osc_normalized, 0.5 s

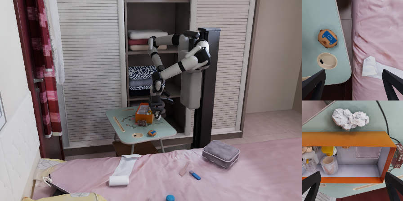R 246 -87 141, 18 -10 -98, 49 87 0, 89. L 356 238 183, 1 0 -100, 14 99 0, 79. Camera 927 1695 851, -33 -88 -34, -94 35 0

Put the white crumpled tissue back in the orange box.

[-0.184, 0.055, -0.475, -0.010, -0.027, 0.026, -0.99, 0.000, 0.000, 0.000, 0.000, 0.000, 0.000, -0.78]
